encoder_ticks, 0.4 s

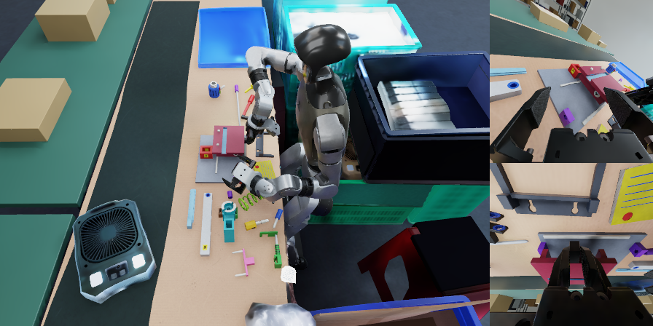R joints -86 -48 96 -40 -32 21 75, 205 -58 61, 26 -2 -96, 5 100 0, 14. L joints -1 11 15 -29 -20 51 -47, 271 83 86, 67 -70 -24, -57 -69 44, 82. Camera 260 737 948, -3 -61 -79, -100 5 0
1069,1506,3142,1588,1685,2286,2897,14,2036,2168,2218,1715,1824,2626,1512,82

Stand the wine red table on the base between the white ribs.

1074,1538,3168,1596,1677,2309,2894,0,2036,2168,2218,1715,1824,2626,1512,82
